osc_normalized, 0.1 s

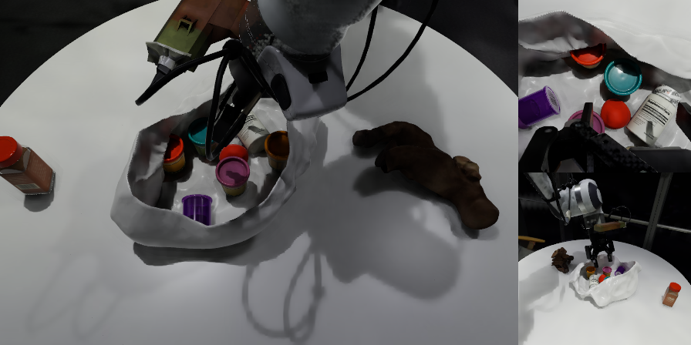R 689 4 125, -15 -39 -91, -94 34 1, 77. Camera 1008 52 563, -46 0 -89, -1 100 0

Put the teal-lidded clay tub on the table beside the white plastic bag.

[-0.007, -0.033, -0.078, 0.000, 0.000, 0.000, -0.84]
